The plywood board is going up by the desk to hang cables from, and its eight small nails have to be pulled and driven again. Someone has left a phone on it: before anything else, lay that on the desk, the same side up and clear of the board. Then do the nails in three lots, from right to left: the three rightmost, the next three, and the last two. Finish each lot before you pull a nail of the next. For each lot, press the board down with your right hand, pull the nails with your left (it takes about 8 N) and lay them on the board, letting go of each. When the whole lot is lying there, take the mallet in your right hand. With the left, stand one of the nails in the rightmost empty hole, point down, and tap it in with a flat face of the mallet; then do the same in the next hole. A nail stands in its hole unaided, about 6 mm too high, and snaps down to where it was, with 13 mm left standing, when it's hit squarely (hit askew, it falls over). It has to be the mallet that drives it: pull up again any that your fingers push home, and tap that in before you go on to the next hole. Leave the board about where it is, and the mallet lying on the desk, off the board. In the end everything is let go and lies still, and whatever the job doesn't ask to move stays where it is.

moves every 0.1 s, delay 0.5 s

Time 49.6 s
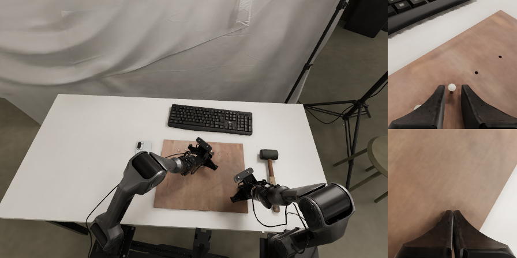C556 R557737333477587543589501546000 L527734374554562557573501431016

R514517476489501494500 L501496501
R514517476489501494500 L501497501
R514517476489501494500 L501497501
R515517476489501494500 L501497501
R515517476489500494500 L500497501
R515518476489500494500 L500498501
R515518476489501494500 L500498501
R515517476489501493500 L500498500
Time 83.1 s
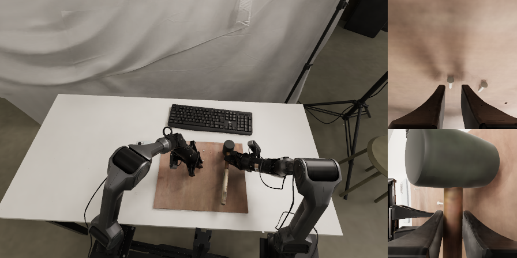C556 R543727360428554544556582489019 L510735357549587498503501600016

R506516488491504498490 L498503498
R503506493495503500490 L498503498
R501499496497502501490 L499502498
R499494499499502503490 L499502498
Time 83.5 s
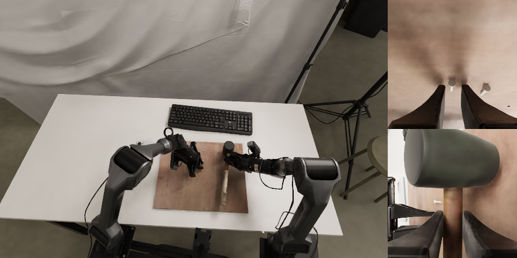C556 R543728359428555543556582489019 L510736357549587498503501600016

R499493499499502503490
R497489501501501503490
R496484502503501504490
R496482503504501505490
R496482504505500505490
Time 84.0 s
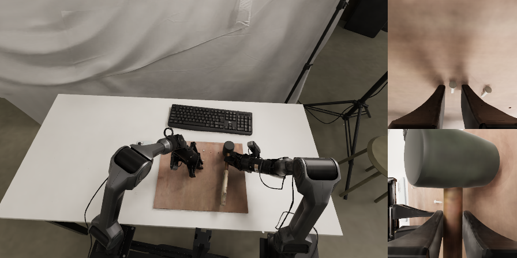C556 R543728359428555543556582489019 L510737356549587497503501600016

R496483504504500504490
R496483505504500504490
R497483506505501504490
R496483506505501504490
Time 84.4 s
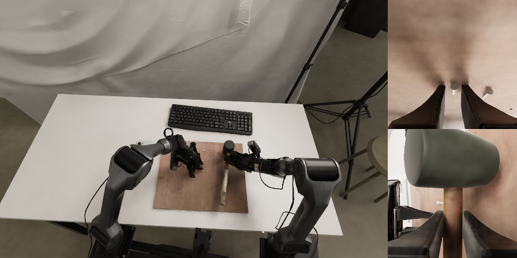C556 R542726360428553544554583489019 L510737356549587497503502600016

R497485505504501504490
R498487504503501503490
R498489503503500503490
R499490503502500502490
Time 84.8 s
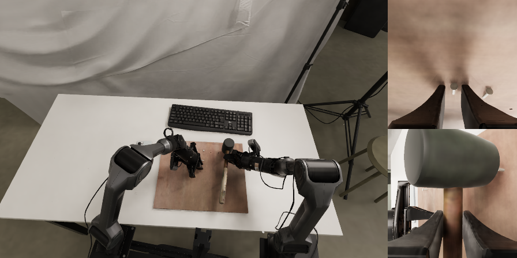C556 R541723361426550545552585492019 L510737356549587497503502600016

R499491502502501502490
R499491502
R499493501
R499496500
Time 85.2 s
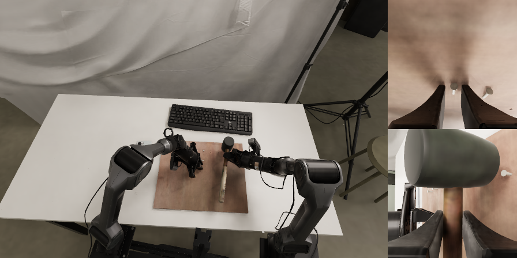C556 R541722362426548546551586494019 L510737356549587497503502600016

hold
hold
hold
hold
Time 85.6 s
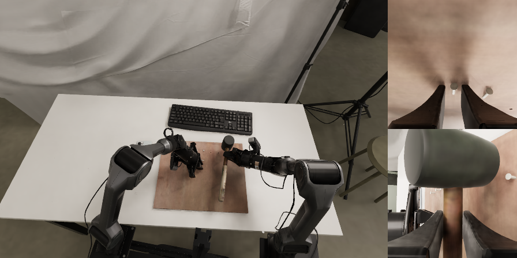C556 R541720362425547547551586495019 L510737356549587497503502600016

hold
R511491500501505501490 L498500500
R523481501503511501490 L497500501500499501500
R520483502503510501490 L497500501
